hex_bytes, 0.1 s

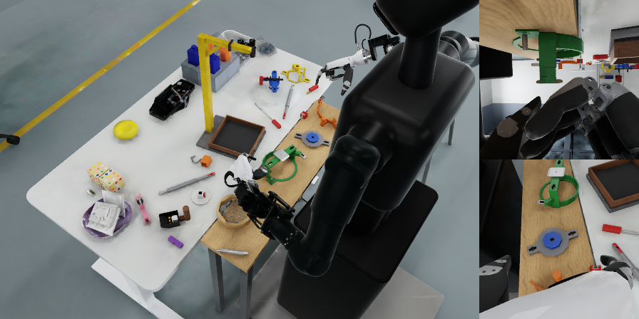R 327 977 1111, -46 63 -63, -75 11 65, 96, tips -13 87 191, -10 203 195, -26 128 150, -48 134 143, -69 139 137. L 71 1055 825, 69 27 68, -70 -2 72, 39, tips 57 125 193, 60 187 202, 60 135 146, 80 139 136, 101 145 128. Camera 1143, 0 78 62, 100 0 0

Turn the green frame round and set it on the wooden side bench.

8008008008008008000008008008008008008008008008008008008008008008008177E28288227FB8119FB800800800800800800800800800800800800800800800
